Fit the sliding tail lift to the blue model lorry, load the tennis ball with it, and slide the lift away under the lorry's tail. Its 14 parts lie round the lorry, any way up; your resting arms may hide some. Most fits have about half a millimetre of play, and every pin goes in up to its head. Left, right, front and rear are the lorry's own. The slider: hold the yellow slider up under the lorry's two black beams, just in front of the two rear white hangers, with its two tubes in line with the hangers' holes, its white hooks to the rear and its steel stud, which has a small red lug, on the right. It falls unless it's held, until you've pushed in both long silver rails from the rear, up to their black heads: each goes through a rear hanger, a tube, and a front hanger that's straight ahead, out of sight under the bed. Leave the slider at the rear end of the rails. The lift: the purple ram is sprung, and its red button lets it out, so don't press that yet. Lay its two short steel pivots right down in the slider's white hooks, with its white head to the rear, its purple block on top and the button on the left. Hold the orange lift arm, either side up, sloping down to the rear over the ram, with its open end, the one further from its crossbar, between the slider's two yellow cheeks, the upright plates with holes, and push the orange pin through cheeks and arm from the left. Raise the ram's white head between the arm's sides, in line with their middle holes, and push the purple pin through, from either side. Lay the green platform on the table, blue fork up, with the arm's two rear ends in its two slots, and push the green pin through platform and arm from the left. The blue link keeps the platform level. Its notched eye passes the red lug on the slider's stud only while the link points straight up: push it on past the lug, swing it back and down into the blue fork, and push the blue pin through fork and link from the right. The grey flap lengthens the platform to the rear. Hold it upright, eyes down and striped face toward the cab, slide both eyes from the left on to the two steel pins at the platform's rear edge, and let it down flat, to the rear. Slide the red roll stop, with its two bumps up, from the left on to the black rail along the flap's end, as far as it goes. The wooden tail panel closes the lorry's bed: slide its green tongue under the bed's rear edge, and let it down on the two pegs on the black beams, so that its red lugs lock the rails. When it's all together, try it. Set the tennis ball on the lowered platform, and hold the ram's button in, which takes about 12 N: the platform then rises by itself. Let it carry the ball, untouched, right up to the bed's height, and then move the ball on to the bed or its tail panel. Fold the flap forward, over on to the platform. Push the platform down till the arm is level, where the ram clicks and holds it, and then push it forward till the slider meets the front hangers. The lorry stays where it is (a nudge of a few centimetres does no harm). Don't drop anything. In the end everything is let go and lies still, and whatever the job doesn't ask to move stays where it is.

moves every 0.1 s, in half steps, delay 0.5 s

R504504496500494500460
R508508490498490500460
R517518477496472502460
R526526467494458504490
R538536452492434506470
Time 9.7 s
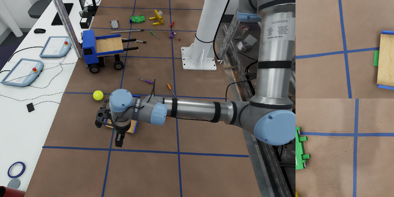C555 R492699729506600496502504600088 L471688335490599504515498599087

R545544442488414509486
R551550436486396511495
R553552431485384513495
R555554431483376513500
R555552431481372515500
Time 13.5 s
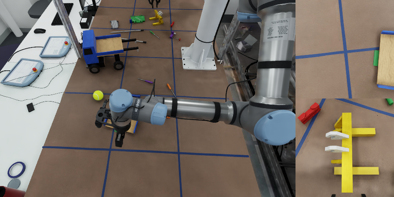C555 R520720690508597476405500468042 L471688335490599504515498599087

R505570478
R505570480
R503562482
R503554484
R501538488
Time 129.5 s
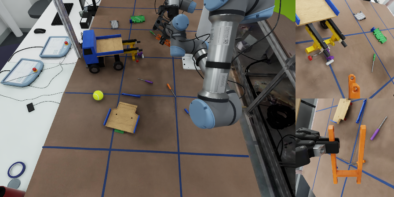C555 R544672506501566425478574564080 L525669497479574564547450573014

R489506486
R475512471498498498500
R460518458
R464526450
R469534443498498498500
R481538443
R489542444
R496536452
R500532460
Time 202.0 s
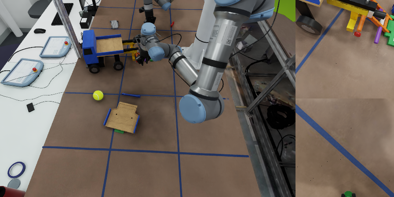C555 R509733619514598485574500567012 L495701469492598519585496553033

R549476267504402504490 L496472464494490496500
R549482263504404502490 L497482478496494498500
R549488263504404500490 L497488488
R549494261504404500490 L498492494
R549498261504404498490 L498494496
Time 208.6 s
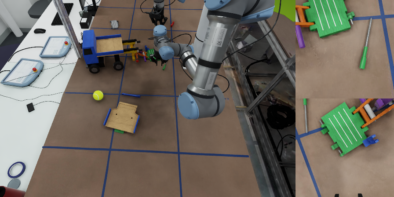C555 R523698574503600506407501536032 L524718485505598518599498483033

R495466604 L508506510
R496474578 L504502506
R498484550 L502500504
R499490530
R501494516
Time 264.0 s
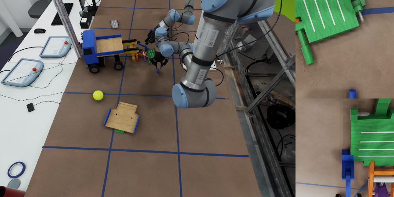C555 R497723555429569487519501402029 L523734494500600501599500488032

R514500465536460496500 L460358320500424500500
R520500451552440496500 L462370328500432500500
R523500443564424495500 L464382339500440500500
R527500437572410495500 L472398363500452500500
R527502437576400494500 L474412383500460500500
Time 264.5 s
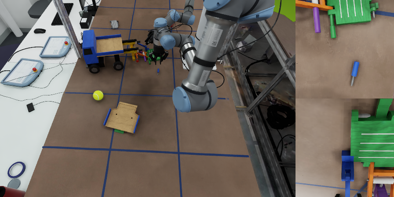C555 R497723555430570487521502402029 L520712482500600500599500514032

R527502437576394494500 L482432413500472500500
R527502439576392494500 L487448437500480500500
R525502441574388495500 L492466458500486500500
R525502443572386497500 L495480476500492500500
R523502445570384497500 L497490486
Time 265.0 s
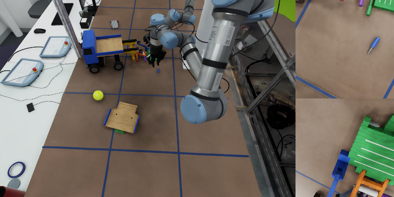C555 R500724547436576485550526418029 L514693457500600500589500546032

R524502447566382499500 L498496492
R524502447562380499500 L498498496
R522500447560380499500
R522500447556378501500
R522500449554376501500
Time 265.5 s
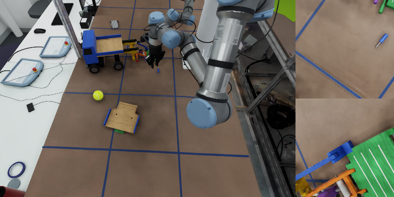C555 R504724538448584484584547473029 L512686448500600500583499555032

R522500449550374502500
R522500449548374504500
R522500449544372504500
R522500447540372504500
R522502447536370504500
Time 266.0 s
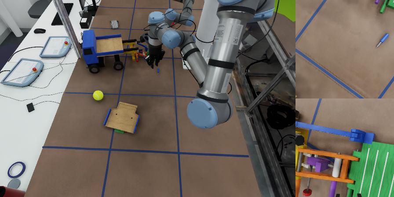C555 R508725530459590483579544542029 L512686448500600500583500556032

R522502447534370506500
R523500445530368507500
R523500445528368507500
R523500443524368509500
R525500441520366509500
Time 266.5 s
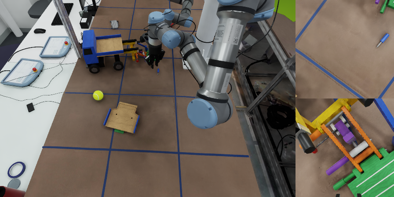C555 R512725523469594483533528590029 L512686448500600500583500556032

R525500439516366509500
R527500437514366509500
R527500435510370510500
R527500433506374510500
R525500439504390510500
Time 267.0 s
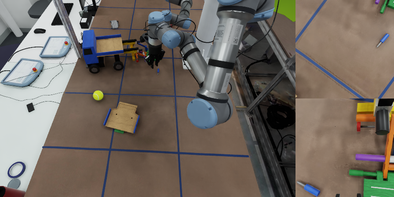C555 R516725515479596480466512593029 L512685448500600500583500556032

R523500443500402508500
R518498453500426506500
R512498463498444504500
R507498476498466504500
R503498486498480502500
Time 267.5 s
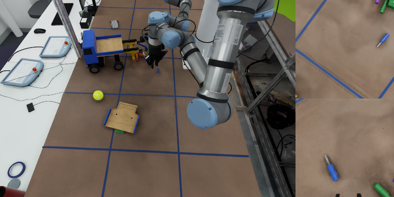C555 R520726505490597477414503551029 L512686448500600500583500556032

R502498492500490502500
R500498494
R500498496
hold
hold
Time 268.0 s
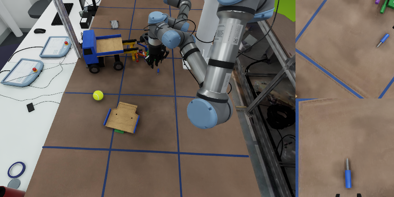C555 R523726499496597475401500516029 L512686448500600500583500556032

hold
hold
hold
R500510498
R498520496
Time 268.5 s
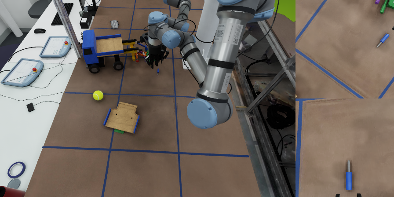C555 R523726498497597474401500512029 L512686448500600500583500556032

R497544488
R495566482
R495576478
R495582478
R497570480
R497558484
R500538490
R500524494
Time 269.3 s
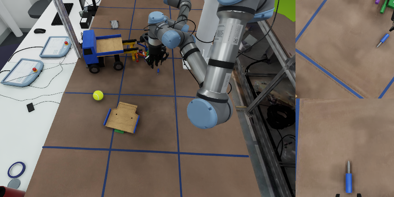C555 R523731497497597475401500512029 L512686448500600500583500556032

R500512496
R500506498
hold
hold
hold
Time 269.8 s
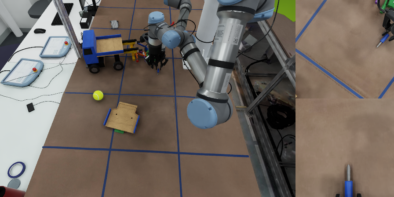C555 R522740495497597475401500512029 L512686448500600500583500556032

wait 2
R500500500500498500471
R500500500500498500471
R500500500500498500471
hold
R498500500500500500486
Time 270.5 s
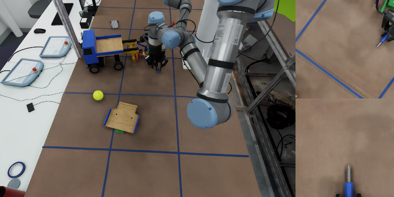C555 R522742494497597475401500512029 L512686448500600500583500556032

R498500500500500500488
R498500500500500500488
R498500500500500500488
hold
hold
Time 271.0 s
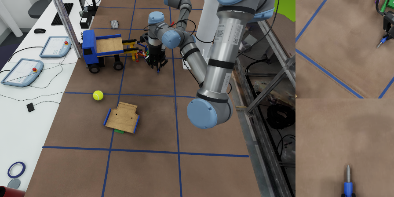C555 R522742494497597474401500511012 L512686448500600500583500556032

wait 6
R500490500
R500480500
R500456502
R500434502
R497426526500496500490
R494424550502494500490
R489432597502490500490
R482440635502488500490
R474452673502484500490
R467462700504484500490
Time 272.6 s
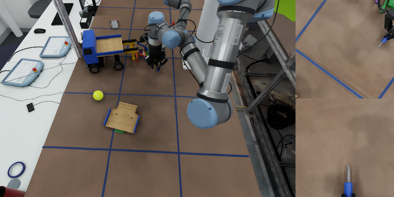C555 R522737494497597474401500511012 L512686448500600500583500556032

R458474714504482500490
R452482722504482500490
R442492725502482500490
R436498725502482500490
R430506722500482500490
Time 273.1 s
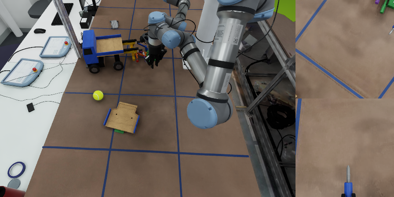C555 R520727509498597475400500506012 L512686448500600500583500556032

R424512718500482498490
R419520702498482498490
R417526688498482498490
R419534660498482500490
R422542636498482500490
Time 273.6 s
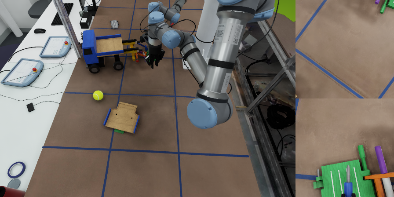C555 R512725541500597476400500497012 L512686448500600500583500556032

R436542597498484500490
R447542567498486500490
R469532521498488498490
R485522489498492498490
R497512470
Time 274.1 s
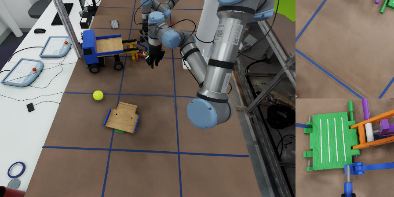C555 R499728570503597476401500487012 L512686448500600500583500556032

R502506462
R507504470
R505504480
R504502490
R504502496
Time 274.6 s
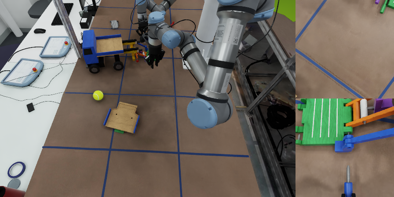C555 R492733578505597475402500480012 L512686448500600500583500556032

R504502498
hold
hold
hold
hold
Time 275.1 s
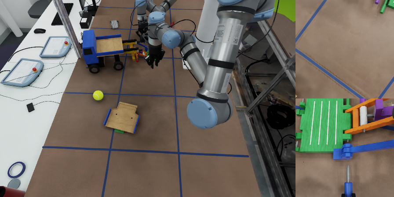C555 R493733574506596474402500479012 L512686448500600500583500556032

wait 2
R500500496
R500500494
R502500490
R503502484
R503502482
R503502482
R503502482
R503502482
R503502482
R503502480
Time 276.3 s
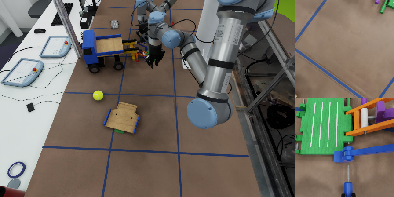C555 R493734573506596474402500479012 L512686448500600500583500556032

R503500480
R503500480
R501500484
R502502490
R500502494
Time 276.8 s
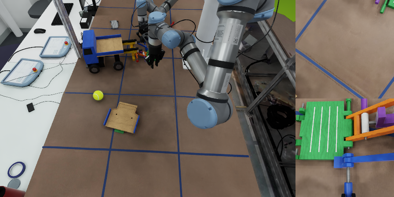C555 R494734570506596474402500479012 L512686448500600500583500556032

hold
hold
hold
hold
R502500496
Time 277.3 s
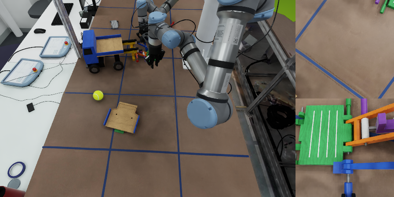C555 R494734567506596474402500479012 L512686448500600500583500556032

R502500494
R505500488
R505500482
R507500480
R507500480500502500490
R505500486
R504500492
R502500496
hold
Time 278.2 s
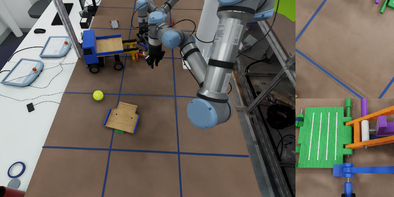C555 R495734566506597474402500480012 L512686448500600500583500556032

hold
hold
hold
hold
R500500500500500500520
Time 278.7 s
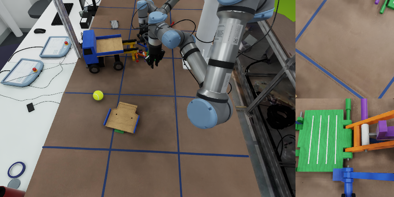C555 R495734564505597474402500480012 L512686448500600500583500556032

R500500500500500500520
R500500500500500500520
R500500500500500500520
R500500500500500500511
hold
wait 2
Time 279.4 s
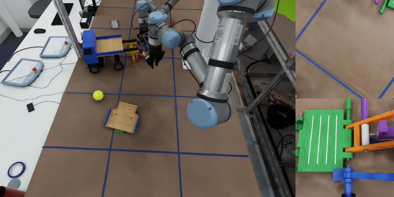C555 R495734564505597474402500480012 L512686448500600500583500556032

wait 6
R498488504
R498478506
R497450512
R495426522
R488412535504500504500
R482406543508500508500
R455418572515498511500
R433432599523498515500
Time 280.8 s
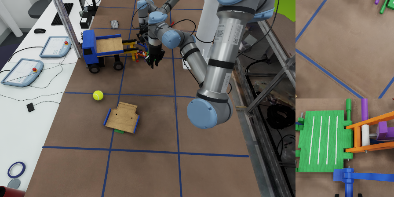C555 R496733564506597474402500480032 L512686448500600500583500556032

R400454633527498517500
R377472658531498517500
R360488677533498514500
R349500687535498514500
R343512692533498510500
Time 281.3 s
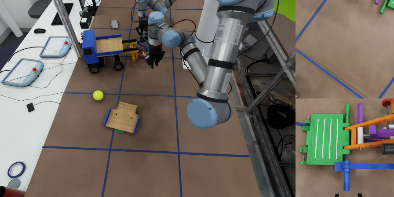C555 R493721569503597477402499480032 L512686448500600500583500556032

R341516692532498508500
R339520692530498507500
R339522692528498505500
R339524692528500503500
R339524692526500501500
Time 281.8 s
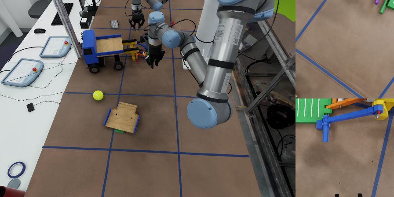C555 R477717589496600491403494478032 L512686448500600500583500556032

R341522690526500501500
R343522690524500499500
R354518677522500499500
R364516665518500497500
R384510640514500497500
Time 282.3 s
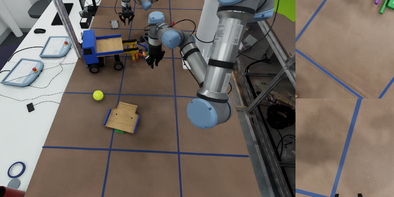C555 R451720620492599508403494476032 L512686448500600500583500556032

R402506621512500497500
R426504592508500498500
R443502569506500500500
R464500544
R477498527
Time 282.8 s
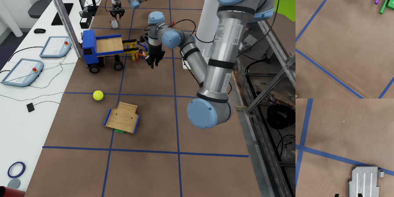C555 R428724646493598520403498476032 L512686448500600500583500556032

R487498515
R492496508
R494496506
R496498504
hold
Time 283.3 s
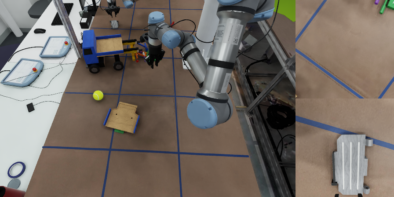C555 R418725659494597524403500476032 L512686448500600500583500556032

hold
hold
hold
hold
R504508492500500500540
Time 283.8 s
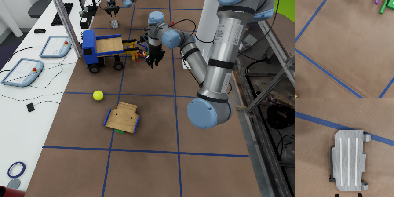C555 R416725661493597525403500476032 L512686448500600500583500556032

R505514486500500500540
R510534465500500500540
R516554447500500498540
R515572441500500498540
R515584441500500498525
R510586459500500498515
R507584480500500500515
